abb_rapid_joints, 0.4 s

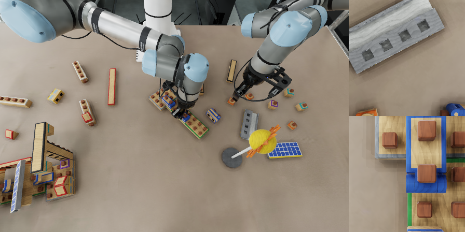R joints 28 -22 56 -84 107 -151, 484 97 46, 0 0 -100, -63 77 0, 32. L joints -46 -108 -110 -88 -121 -94, 457 322 151, 1 -1 -100, 63 -78 1, 43. Camera 800 5 697, -43 7 -90, 6 100 5
T_ROB_R: MoveAbsJ [27.7,-22.3,55.5,-84.4,107.2,-150.8], vmax, fine, tool0;
T_ROB_R: g_MoveTo 32.0;
T_ROB_L: MoveAbsJ [-45.7,-108.3,-110.3,-87.7,-120.8,-93.5], vmax, fine, tool0;
T_ROB_L: g_MoveTo 42.5;

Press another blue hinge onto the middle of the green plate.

T_ROB_R: MoveAbsJ [27.9,-22.3,55.5,-84.4,107.3,-150.9], vmax, fine, tool0;
T_ROB_R: g_MoveTo 0.3;
T_ROB_L: g_MoveTo 46.4;
